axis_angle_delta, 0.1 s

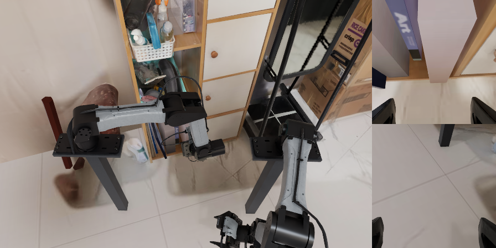R -167 -113 193, 23 83 -51, 97 -20 11, 86. L 228 -17 174, 70 22 -68, 29 -96 -1, 67. Camera -440 -9 1206, 61 1 -80, 2 -100 0

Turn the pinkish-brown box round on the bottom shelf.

right position: -0.3 0.2 0.2; rotation: 0.93 0.37 -0.01 0.9; gripper: 8.5
left position: 0.2 0.4 -0.2; rotation: 0.47 -0.67 0.58 0.6; gripper: 6.7
